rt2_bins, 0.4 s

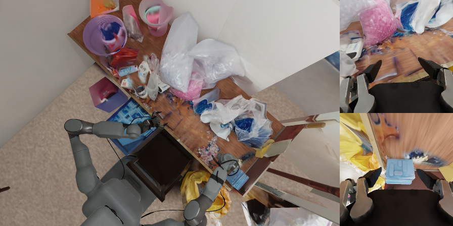R 649 -421 112, 1 -50 -87, 100 2 0, 94. L 596 200 114, 74 -20 -65, -26 -97 0, 93. Camera 504 63 1436, 11 10 -99, 70 -71 1

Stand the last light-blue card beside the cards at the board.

1 128 128 128 128 128 128 16 128 128 128 128 128 128 15
